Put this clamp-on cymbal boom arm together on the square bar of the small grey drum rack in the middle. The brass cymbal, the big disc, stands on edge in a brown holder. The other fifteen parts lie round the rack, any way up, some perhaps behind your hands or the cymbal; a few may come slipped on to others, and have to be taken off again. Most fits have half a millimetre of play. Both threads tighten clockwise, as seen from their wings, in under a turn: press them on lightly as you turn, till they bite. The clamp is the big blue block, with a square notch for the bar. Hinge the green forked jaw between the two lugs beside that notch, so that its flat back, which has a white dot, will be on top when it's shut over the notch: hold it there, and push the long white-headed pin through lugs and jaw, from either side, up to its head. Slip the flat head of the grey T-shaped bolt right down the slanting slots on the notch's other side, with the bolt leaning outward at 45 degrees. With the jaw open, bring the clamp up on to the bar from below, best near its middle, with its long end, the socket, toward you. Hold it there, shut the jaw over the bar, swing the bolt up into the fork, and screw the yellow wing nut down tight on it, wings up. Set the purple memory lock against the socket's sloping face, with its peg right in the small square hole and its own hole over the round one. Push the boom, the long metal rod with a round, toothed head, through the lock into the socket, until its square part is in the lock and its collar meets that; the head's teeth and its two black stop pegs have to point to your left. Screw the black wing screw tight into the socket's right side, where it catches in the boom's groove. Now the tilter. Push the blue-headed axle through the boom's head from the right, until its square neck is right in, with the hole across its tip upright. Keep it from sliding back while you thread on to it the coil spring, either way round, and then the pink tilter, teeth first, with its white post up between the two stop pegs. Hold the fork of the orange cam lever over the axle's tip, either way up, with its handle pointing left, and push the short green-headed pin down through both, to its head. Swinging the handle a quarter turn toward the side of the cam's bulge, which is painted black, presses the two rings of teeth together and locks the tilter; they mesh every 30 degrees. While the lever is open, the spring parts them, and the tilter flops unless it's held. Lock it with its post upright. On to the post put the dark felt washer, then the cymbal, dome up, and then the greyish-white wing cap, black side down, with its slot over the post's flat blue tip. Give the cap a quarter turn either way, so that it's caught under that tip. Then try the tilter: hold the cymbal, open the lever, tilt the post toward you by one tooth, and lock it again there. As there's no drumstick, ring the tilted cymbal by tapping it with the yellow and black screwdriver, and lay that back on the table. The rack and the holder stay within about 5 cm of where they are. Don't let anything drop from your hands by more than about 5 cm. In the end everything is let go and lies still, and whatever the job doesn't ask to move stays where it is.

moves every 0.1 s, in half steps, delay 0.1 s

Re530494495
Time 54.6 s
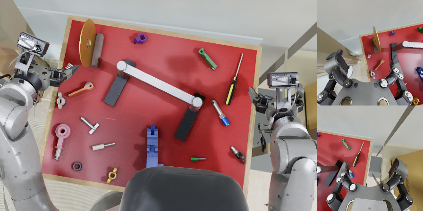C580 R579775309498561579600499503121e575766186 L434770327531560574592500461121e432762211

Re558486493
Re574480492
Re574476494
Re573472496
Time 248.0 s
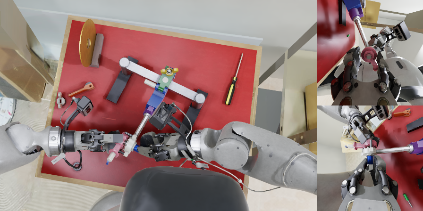C580 R488771265410543500533569565018e615725233 L479771270600506503506401513044e379705240

L503500497
L503500497
L503500497
L503498497
L503498497
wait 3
L502500500500498500514
L502500500500498500512
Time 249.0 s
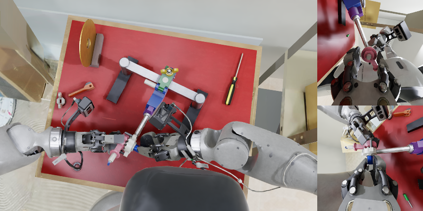C580 R488771265410543500533569565018e615725233 L480771270600506503506401513044e379705240

L500500498500500500510
hold
hold
hold
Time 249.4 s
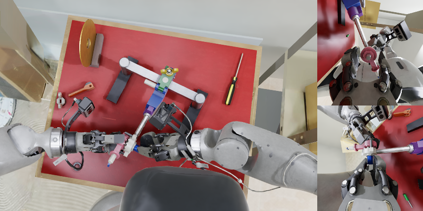C580 R488771265410543500533569565018e615725233 L480771270600506503506401513055e379705240

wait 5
L480500511
L460500521
L451508536512504508500
L453514539521508514500
L462516541529510518500
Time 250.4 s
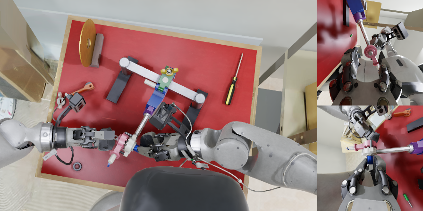C580 R488771265410543500533569565018e615725233 L472773273600510501509401508055e378704239

L471518535531512520500e499502496
L477518534533514517500e499504496
L476518532531512518500
L478520531531514518500
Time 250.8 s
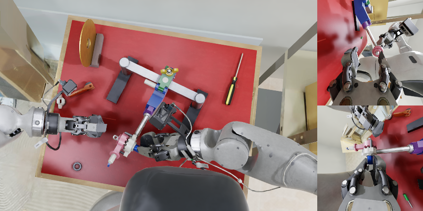C580 R488771265410543500533569565018e615725233 L466777279597524495523404485055e378703239

L479516533531514518500
L479516535531512518500
L481516533531512518500
L481516533531514518500
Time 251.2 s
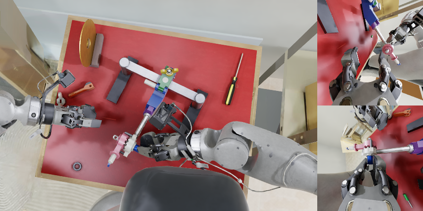C580 R488771265410543500533569565018e615725233 L461782285592539492533413463055e378702240

L481516535533514517500
L481516535533514517500
L481516533531514518500
L481516533531514518500e499508496
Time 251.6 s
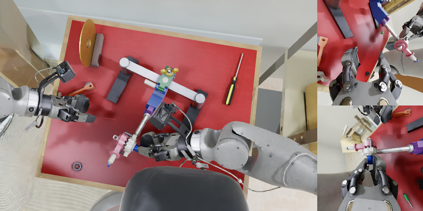C580 R488771265410543500533569565018e615725233 L455787290585553493539429441055e379702241

L481516533531514518500e499510496
L480516531530512516500
L478518531531512518500
L478518531531514518500
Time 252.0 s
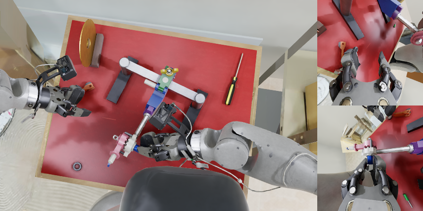C580 R488771265410543500533569565018e615725233 L450791297576565497540450423055e379703241

L480516529529514518500
L480516531529514518500
L482516531530514516500
L484516528530512516500
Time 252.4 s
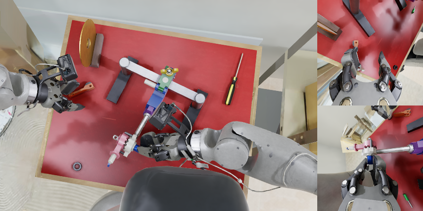C580 R488771265410543500533569565018e615725233 L445795303566575505537474411055e379703241

L486514521524512515500
L491508516517510511500
L497510513513506505500
L500512508509504502500
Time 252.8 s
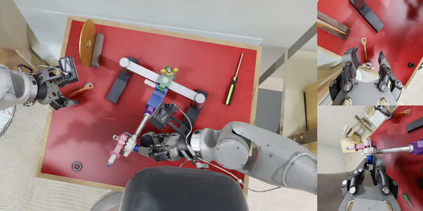C580 R488770265410543500533569565018e615725233 L441798307558580513532492406055e378703240

L501514504507504503500
L501512506507502503500
L501512504505502503500
L501514504505504503500
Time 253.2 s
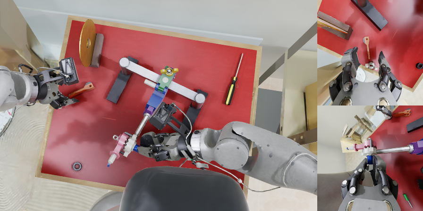C580 R488770265410543500533569565018e615725233 L440801309557581516530498405055e379703241

L503510505
L504506501
L504502501
L504502499
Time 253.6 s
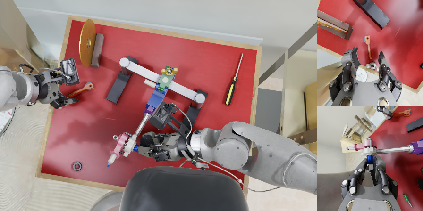C580 R488770265410543500533569565018e615725233 L440802309556581517529500404055e379704241

L504500499
L506500499
L506500501
L506500499
L506500499
L504500499
L504500499
L506500499
L506500499
L504500499
L506510499502508500469
L506520499502516500469
L506516499500512500480
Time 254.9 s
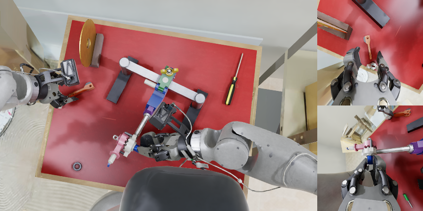C580 R488770265410543500533569565018e615725233 L439804309556581515525501403036e380705242

L506514501500506498500
L506514499500506498500
L505516497
L506514499
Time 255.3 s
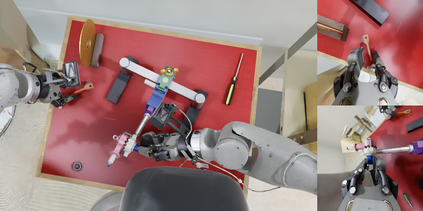C580 R488770265410543500533569565018e615725233 L440807309557581512520501402025e381707244

L506516499
L504516499
L504512499
L506506501
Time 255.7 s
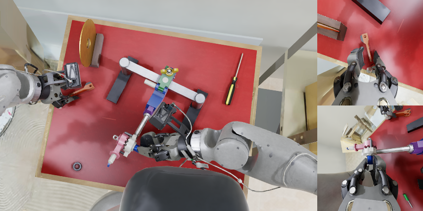C580 R488770265410543500533569565018e615725233 L440809309557581512520500402025e382708245

L506502501
L506500499
L504500499
L504500499
L506500499
L506500499
L504500499
L504500499
L504500499
L506500499
L506500499
L504500499
L504500499500502500476
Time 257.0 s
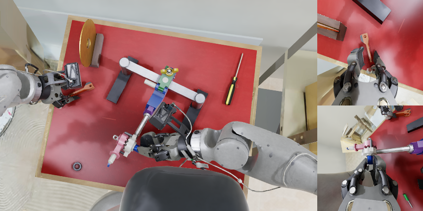C580 R488770265410543500533569565018e615725233 L440810309557581512520501402025e382708245

L504500499500502500476
L504500501500502498487
L504500501500500498495
L504500501500500500495
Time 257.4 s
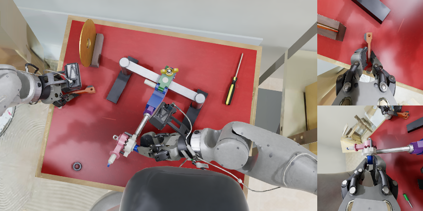C580 R488770265410543500533569565018e615725233 L440810309557581511519500402006e382709245

L504500499500500500495
L504500499
L504500499
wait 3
L505472495500504500495
L508446490500508500495
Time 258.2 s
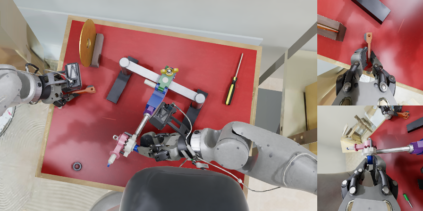C580 R488770265410543500533569565018e615725233 L440809308557581511518500402006e382708245

L517426474502520500495
L527424457504532499495
L531424448504538501495
L531424448504538501495
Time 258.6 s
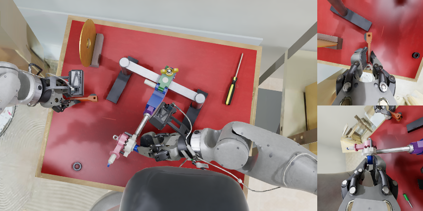C580 R488770265410543500533569565018e615725233 L444797300558581500501500400006e379702242

L530422450504538499495
L529424448502538500495
L532424450502538502495
L529424446503540503495
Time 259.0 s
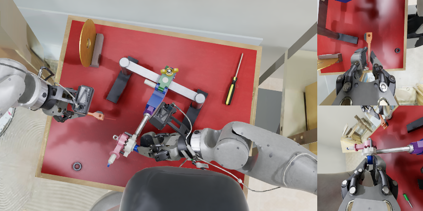C580 R488770265410543500533569565018e615725233 L451783289556581485475500403006e378695240

L524442460504530501495
L517460474504518501495e508450510
L511480487502508502495
L510490492500506502495
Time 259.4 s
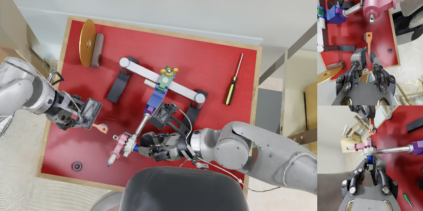C580 R488770265410543500533569565018e615725233 L455774282553582478459502409006e379684243

L510492492
L510492492500504500495
L510492492e508478508
L510492492500504500495e511474512
